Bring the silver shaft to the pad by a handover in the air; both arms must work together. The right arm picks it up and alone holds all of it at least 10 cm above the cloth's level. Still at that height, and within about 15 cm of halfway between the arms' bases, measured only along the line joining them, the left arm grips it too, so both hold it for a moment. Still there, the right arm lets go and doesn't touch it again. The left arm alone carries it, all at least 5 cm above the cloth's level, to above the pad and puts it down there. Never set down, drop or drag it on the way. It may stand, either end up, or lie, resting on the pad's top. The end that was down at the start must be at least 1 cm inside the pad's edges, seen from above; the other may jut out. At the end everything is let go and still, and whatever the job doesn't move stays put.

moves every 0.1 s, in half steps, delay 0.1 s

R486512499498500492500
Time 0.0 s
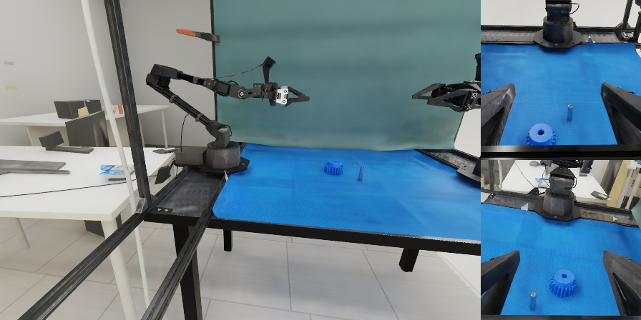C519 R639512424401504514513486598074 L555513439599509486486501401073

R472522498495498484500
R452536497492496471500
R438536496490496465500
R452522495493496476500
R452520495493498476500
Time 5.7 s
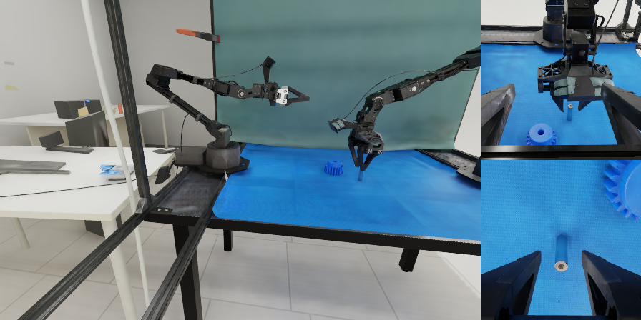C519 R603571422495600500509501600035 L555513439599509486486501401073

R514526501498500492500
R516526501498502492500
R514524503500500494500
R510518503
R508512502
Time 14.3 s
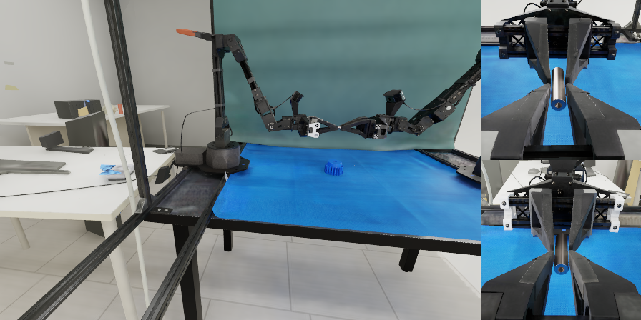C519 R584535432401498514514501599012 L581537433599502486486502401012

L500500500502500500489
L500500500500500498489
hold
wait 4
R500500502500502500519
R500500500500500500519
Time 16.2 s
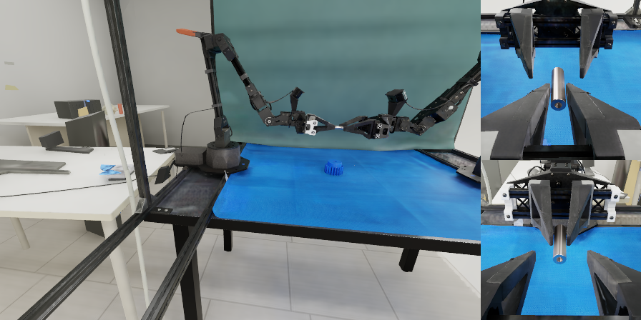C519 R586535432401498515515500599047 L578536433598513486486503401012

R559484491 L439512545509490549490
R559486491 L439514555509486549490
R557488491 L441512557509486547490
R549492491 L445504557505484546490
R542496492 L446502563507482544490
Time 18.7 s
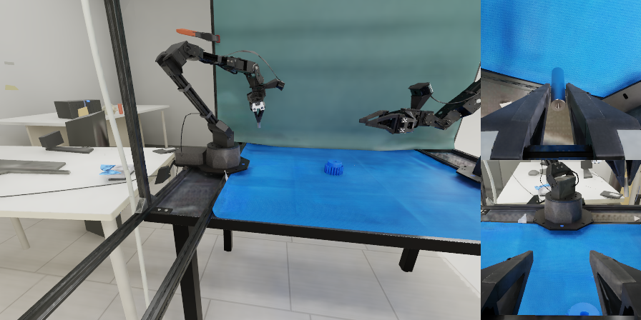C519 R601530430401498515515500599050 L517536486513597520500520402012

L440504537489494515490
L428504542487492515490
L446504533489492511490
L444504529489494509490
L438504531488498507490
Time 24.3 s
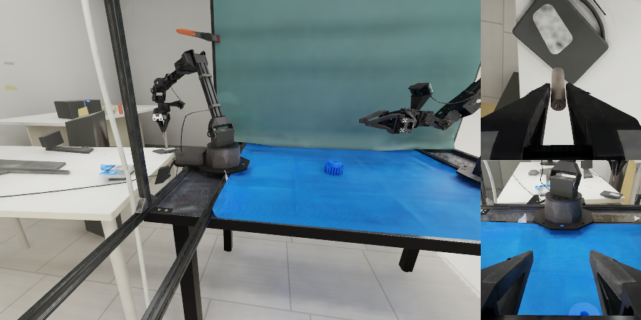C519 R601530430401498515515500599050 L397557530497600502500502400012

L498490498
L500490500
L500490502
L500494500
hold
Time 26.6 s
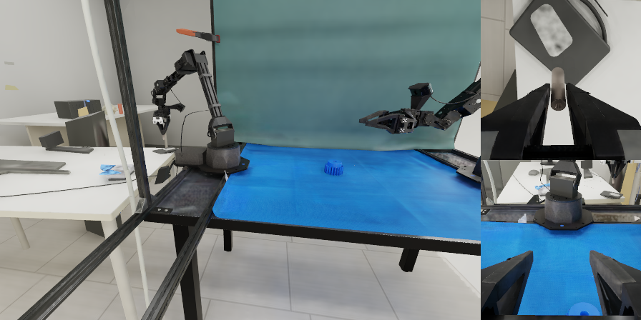C519 R601530430401498515515500599050 L397560530495600504501504400012

L510538495494500496490
L510538495496500494490
L510538495494500494490
L510538495494500494490
L510540493494500496490
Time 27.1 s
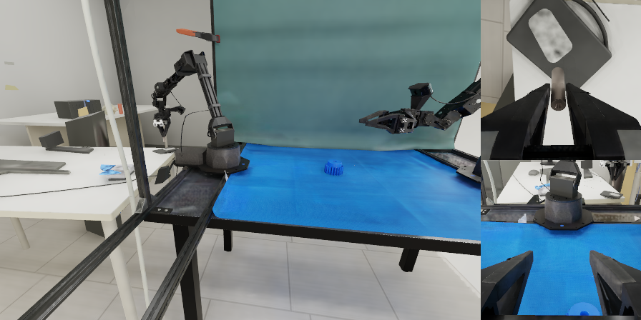C519 R601530430401498515515500599050 L397563530496600504501504400012

L510538493496500496490
L510536495494502496490
L508538494494500496490
L510536495494500496490
L510538495496500496490
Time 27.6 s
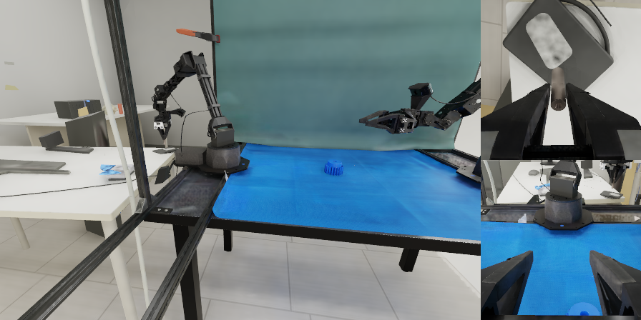C519 R601530430401498515515500599050 L397567530496600503501503400012

L508538492496500496490
L510536495494500496490
L510538493494500496490
L510538493494500494490
L510536493494500496490
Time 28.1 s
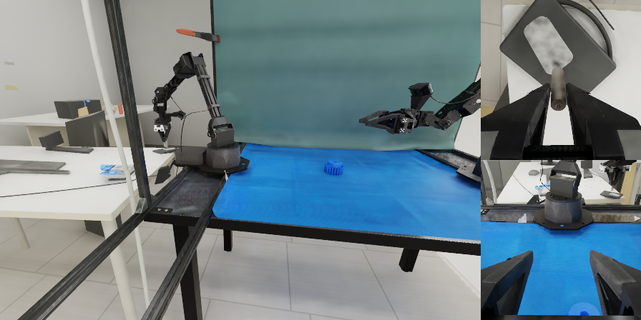C519 R601530430401498515515500599050 L397570530496600503501503400012

L510536493494500496490
L510536493496502496490
L510536493496500496490
L510534495494500496490
L512534493494500496490
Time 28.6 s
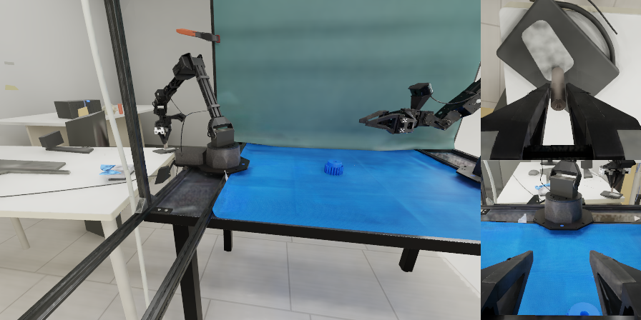C519 R601530430401498515515500599050 L397573530496600503501503400012

L510532493494500496490
L512534495496500496490
L500500500500500500490
L500500500
L502504498
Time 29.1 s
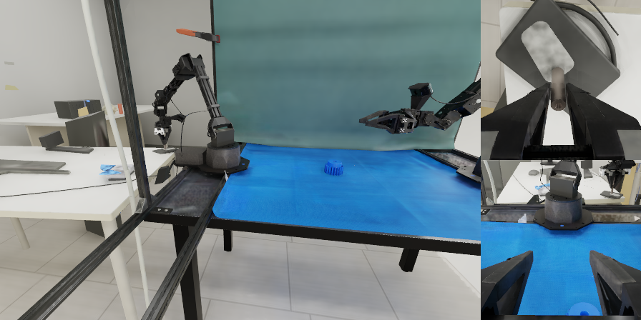C519 R601530430401498515515500599050 L397573530496600504501504400012

hold
L500504500500500500519
L500504500500500500519
L500504500500500500515
L502504498
hold
L502504498
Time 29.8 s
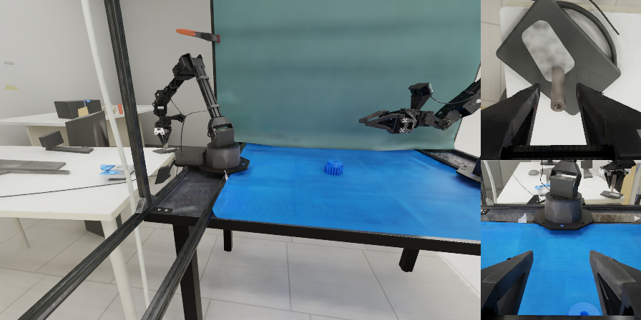C519 R601530430401498515515500599050 L397573530495600504501504400030

L502504498
L502490498498500498512
L502478498498500498512
L500452500500500500519
L496426504502500502513
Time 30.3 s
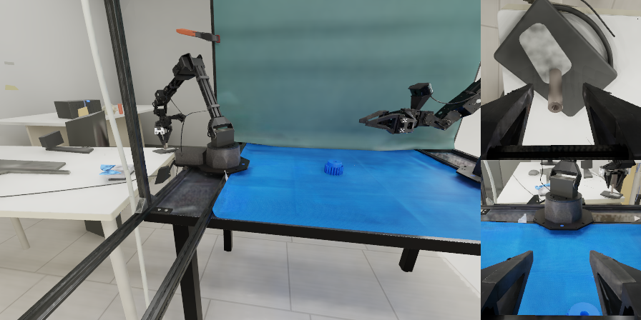C519 R601530430401498515515500599050 L397572530497600503501503400044

L496410504502500502513
L496406504502500502507
L496436504
L496466504
L496486504
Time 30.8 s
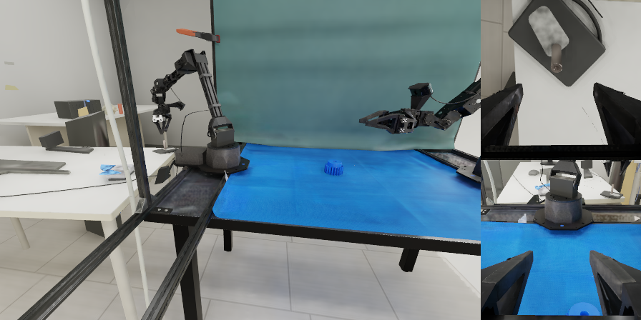C519 R601530430401498515515500599050 L397558530497600503501503400060

L496490504
L496490504
L496490504
L498494502
L498496502
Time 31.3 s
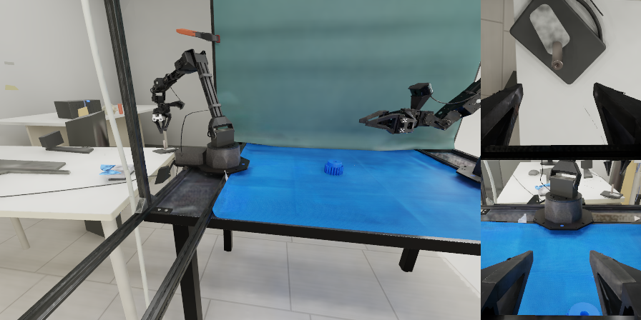C519 R601530430401498515515500599050 L397557530496600503501503400060

L498496502
hold
hold
hold
hold
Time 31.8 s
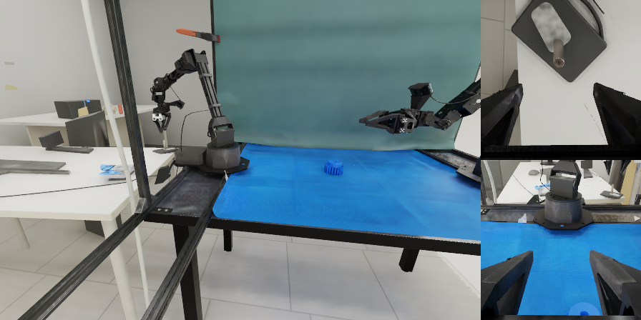C519 R601530430401498515515500599050 L397556530496600503501504400060

hold
hold
hold
hold
hold
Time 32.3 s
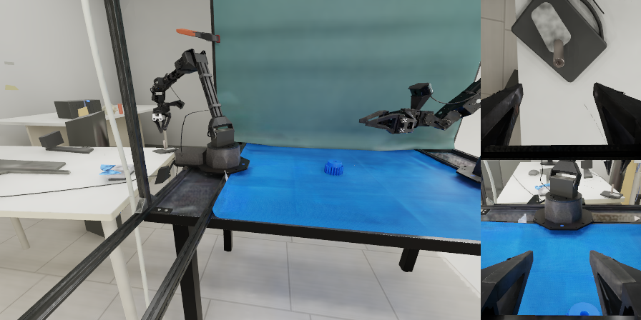C519 R601530430401498515515500599050 L397556530496600503501504400060

hold
hold
hold
hold
hold
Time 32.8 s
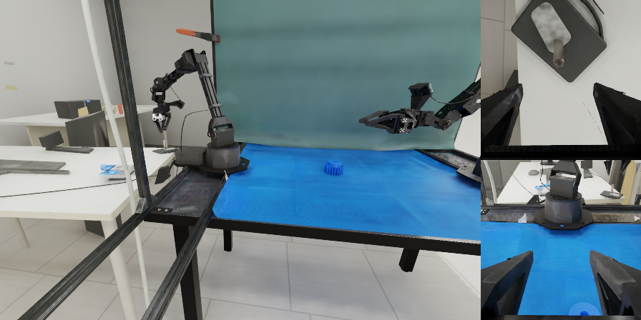C519 R601530430401498515515500599050 L397556530496600503501503400060

done
